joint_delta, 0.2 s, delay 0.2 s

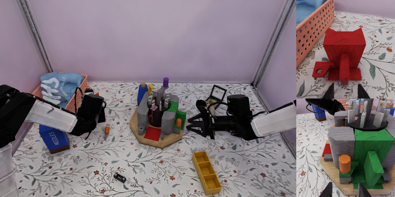R joints 20 106 45 28 -52 -25, 347 -141 104, 25 91 -32, 96 -27 0, 35. L joints -27 110 52 19 -35 -24, 450 267 69, 85 18 -50, 21 -98 1, 34. Camera -171 12 679, 76 2 -65, 2 -100 0

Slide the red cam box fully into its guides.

R500503502498502500501 L516536527517514519499
